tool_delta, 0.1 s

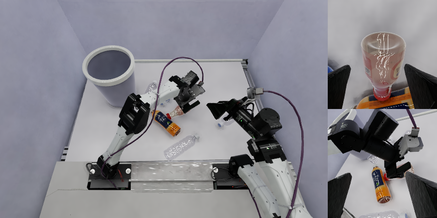R 219 564 345, -54 5 84, 73 53 44, 86. L 107 790 465, 31 93 19, 48 2 -88, 85. Camera 851, 0 87 49, 100 0 0

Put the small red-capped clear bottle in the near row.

R500500500500500500500 L490507521497496501501
